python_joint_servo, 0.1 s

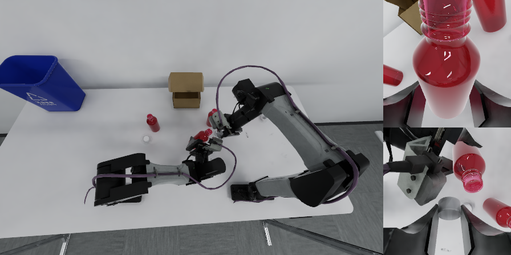R joints 20 89 83 -83 -39 -92, 226 -144 205, -20 60 -77, 93 36 4, 30. L joints -78 114 60 15 -72 -7, 239 -50 98, 98 -4 -19, -13 -86 -49, 56. Camera -1 1 728, 44 -3 -90, -1 -100 3
right.servo_j([0.345, 1.547, 1.450, -1.455, -0.683, -1.604])
right.gripper.move(0.030)
left.servo_j([-1.367, 1.995, 1.049, 0.267, -1.257, -0.129])
left.gripper.move(0.056)

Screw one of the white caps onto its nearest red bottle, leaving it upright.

right.servo_j([0.364, 1.559, 1.487, -1.420, -0.649, -1.564])
right.gripper.move(0.025)
left.servo_j([-1.384, 2.022, 1.073, 0.178, -1.312, -0.138])
left.gripper.move(0.051)
